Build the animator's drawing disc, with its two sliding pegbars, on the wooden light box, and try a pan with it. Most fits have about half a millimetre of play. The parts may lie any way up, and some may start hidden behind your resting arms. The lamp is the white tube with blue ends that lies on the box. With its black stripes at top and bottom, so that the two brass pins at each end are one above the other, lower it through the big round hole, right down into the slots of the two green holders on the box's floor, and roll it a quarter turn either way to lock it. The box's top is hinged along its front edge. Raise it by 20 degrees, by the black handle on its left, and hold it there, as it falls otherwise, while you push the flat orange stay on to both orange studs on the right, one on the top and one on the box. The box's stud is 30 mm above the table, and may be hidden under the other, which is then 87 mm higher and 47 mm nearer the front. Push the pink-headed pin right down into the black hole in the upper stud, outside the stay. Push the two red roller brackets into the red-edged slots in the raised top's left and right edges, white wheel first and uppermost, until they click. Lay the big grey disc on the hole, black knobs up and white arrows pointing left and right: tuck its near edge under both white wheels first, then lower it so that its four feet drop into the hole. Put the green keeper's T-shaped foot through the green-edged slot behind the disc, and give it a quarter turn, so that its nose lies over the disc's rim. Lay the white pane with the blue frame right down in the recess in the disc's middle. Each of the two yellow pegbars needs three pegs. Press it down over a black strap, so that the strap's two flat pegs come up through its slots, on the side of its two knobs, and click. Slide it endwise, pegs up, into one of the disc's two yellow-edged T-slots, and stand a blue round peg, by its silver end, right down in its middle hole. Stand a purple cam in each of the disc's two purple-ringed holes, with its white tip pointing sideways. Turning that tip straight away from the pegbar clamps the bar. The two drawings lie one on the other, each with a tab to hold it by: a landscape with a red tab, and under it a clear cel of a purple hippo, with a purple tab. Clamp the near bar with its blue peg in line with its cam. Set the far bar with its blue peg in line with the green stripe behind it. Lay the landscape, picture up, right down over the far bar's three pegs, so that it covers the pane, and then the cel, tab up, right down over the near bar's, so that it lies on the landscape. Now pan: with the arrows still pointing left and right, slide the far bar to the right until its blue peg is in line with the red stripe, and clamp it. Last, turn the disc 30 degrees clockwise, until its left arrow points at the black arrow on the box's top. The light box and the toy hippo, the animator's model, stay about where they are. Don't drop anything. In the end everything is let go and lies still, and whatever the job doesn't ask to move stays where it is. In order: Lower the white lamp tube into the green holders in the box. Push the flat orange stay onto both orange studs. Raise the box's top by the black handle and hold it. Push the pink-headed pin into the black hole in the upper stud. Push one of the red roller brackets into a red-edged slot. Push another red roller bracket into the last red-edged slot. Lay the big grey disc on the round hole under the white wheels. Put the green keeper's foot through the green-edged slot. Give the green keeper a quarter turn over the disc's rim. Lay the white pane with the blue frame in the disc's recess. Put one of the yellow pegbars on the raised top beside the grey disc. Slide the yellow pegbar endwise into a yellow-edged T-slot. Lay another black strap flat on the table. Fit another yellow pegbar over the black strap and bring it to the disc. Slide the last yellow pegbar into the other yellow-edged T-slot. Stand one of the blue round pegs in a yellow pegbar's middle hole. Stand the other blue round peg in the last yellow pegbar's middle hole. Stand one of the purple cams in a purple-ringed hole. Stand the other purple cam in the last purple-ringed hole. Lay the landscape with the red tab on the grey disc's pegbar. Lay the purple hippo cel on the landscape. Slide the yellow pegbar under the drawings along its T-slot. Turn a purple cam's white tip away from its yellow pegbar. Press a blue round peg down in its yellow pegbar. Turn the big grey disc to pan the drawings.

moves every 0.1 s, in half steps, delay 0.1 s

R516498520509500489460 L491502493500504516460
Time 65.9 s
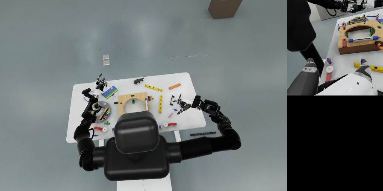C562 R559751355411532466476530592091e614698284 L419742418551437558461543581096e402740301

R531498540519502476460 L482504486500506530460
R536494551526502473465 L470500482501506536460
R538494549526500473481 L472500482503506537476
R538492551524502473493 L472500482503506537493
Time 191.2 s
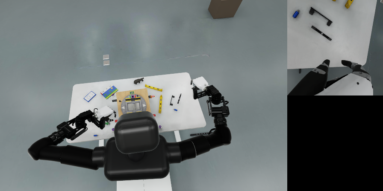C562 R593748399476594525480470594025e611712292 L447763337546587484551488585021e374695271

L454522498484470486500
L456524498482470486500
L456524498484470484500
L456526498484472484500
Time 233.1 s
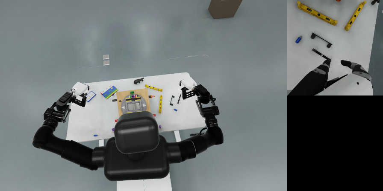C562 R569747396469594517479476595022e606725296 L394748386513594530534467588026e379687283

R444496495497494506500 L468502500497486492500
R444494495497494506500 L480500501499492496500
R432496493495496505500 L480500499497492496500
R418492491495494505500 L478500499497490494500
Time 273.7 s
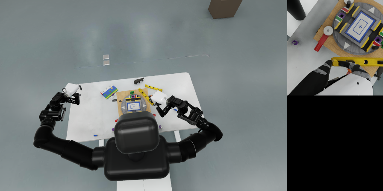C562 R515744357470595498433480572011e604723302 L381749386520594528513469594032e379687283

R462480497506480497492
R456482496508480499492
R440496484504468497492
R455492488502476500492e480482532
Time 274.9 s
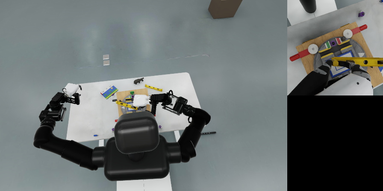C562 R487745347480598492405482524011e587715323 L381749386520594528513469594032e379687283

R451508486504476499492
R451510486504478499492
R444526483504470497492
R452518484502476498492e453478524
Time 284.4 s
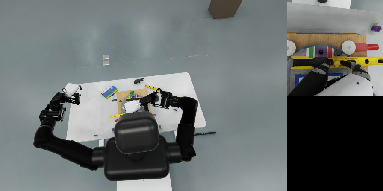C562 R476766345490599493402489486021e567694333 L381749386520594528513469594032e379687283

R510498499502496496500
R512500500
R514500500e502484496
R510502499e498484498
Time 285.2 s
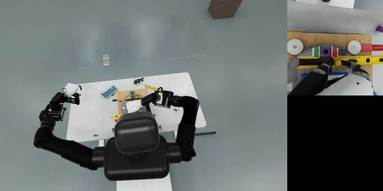C562 R480766345491599494402491484021e568691332 L381749386520594528513469594032e379687283

R508500499
R512500500
R514502500
R508502501
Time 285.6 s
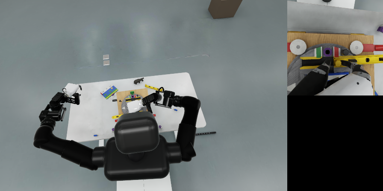C562 R481765346491599495402490484021e569691332 L381749386520594528513469594032e379687283

R508502499e498488498
R510502499e500486498
R508496501
R506496501
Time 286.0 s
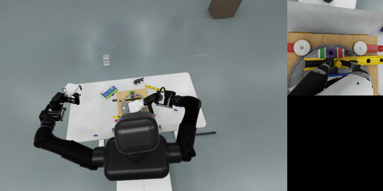C562 R483766346492599494402491484021e569689332 L381749386520594528513469594032e379687283

R508498501
R510500499
R512500500
R508500499
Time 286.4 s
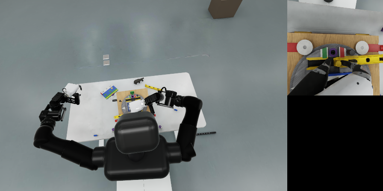C562 R485766346491599494402491484021e571689331 L381749386520594528513469594032e379687283

R504500499
Re494492499
Re494492499
R496498499
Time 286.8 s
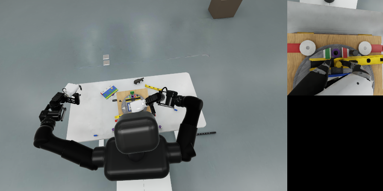C562 R486766346492599494402491484021e571688331 L381749386520594528513469594032e379687283

R496498498
hold
hold
hold
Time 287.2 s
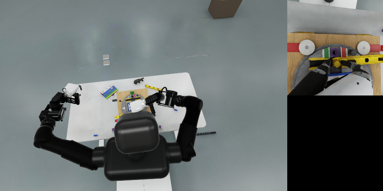C562 R486766346491599494402491484021e571688331 L381749386520594528513469594032e379687283

hold
hold
R504500501
R508500501
R512500504
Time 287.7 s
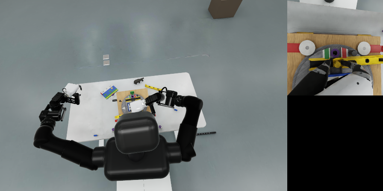C562 R486766346491599494402491484021e571688331 L381749386520594528513469594032e379687283

R510500503
R512500504
R514500504
R515500506
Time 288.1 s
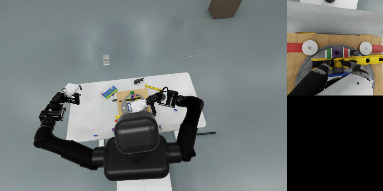C562 R488765346491599494402490484021e572687330 L381749386520594528513469594032e379687283

R512502504e498488498
R512502504e498488498
R507494505
R509498505
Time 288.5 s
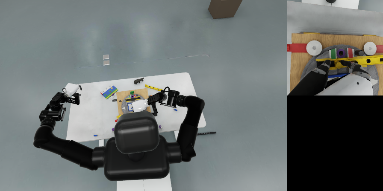C562 R490766347492599494402491484021e572686330 L381749386520594528513469594032e379687283

R509500505
R511500506
R513500506
R515500506
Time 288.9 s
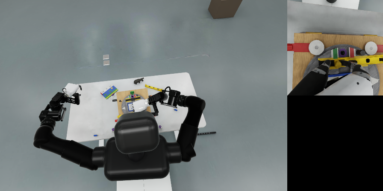C562 R491765347491599494402490484021e573686329 L381749386520594528513469594032e379687283

R512502504
R512502504e498488498
R514502504e498486498
R509494505
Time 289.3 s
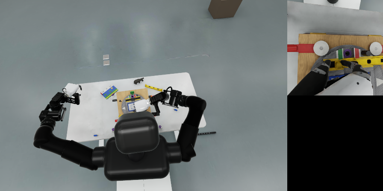C562 R494766347492599494402491484021e574685329 L381749386520594528513469594032e379687283

R508496503
R509498505
R511500506
R513500506
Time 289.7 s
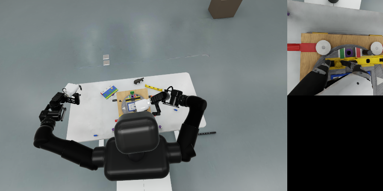C562 R495765348491599494402491483022e574684329 L381749386520594528513469594032e379687283

R511500506
R512500504
R514502504
R516502504
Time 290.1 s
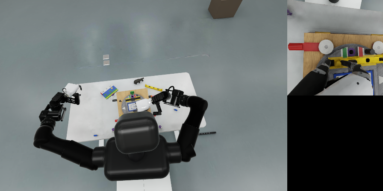C562 R497765348491599494402490484022e575684328 L381749386520594528513469594032e379687283

R512502504e498492498
R511500506e498492498
R507496507
R511498506
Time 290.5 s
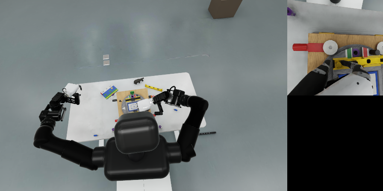C562 R499766348492599494402491484022e576683328 L381749386520594528513469594032e379687283

R509498505
R511500506
R513500506
R515500506
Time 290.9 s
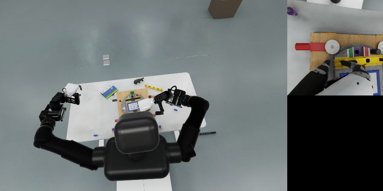C562 R501765349491599494402490483022e576683327 L381749386520594528513469594032e379687283

R512502504
R512502504
R514502504
R516502504
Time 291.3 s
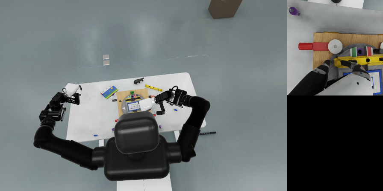C562 R502765349491599494402490484022e577683327 L381749386520594528513469594032e379687283

R511500506
R507500505
R506502503
R504502502
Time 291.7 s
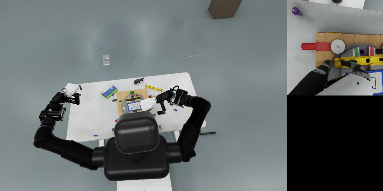C562 R504765350491599494402491484022e578683326 L381749386520594528513469594032e379687283

R504502502
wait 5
R504500501
R510500503
R510500503
R506500501
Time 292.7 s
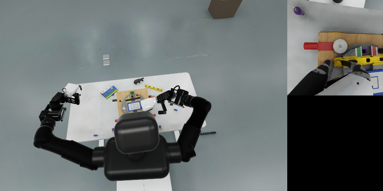C562 R505765350491599494402491484022e579683326 L381749386520594528513469594032e379687283

hold
hold
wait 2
R499492496502502500500
R499484494504504501500
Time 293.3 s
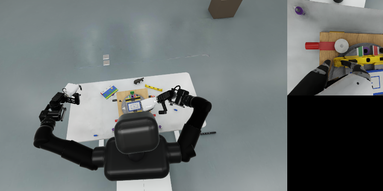C562 R506765350491599495402491484022e580682326 L381749386520594528513469594032e379687283

R499478494506506501500
R501476494506506499500
R501476494506506499500
R499476496508506501500
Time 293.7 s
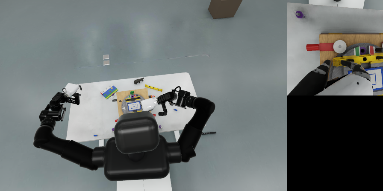C562 R506762348492600498401491488022e582679323 L381749386520594528513469594032e379687283

R510482501503516504500
R523488507499528508500
R534500517495534509506
R538510521491536511506
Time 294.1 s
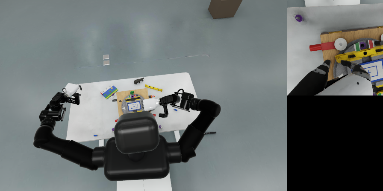C562 R508759349488599501401488501022e587677318 L381749386520594528513469594032e379687283

R539516523489538511500
R538516521489536511500
R538518521490536513500
R540518521490536513500
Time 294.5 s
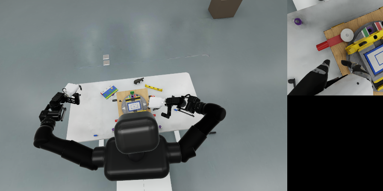C562 R516762354480598498406481528024e594680314 L381749386520594528513469594032e379687283

R540518519489536511500
R540518521489536511500
R538518519488536513500
R540520519488538513500e525524479
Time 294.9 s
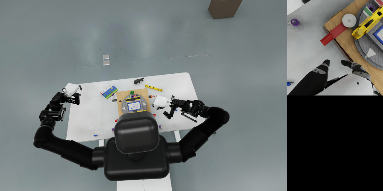C562 R523765359471596497418477552024e599684311 L381749386520594528513469594032e379687283

R540520519489536511500e525524479
R542524518487538510500
R542522520489538511500
R538518519489536511500
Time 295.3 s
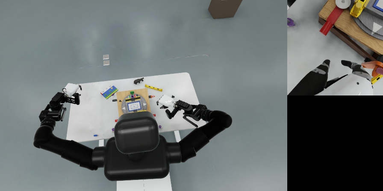C562 R531768364463593499437476574024e603688307 L381749386520594528513469594032e379687283

R538520519489534511500
R536518519491534511500
R540520521489536511500e514522486
R538518521488536513500e514524486
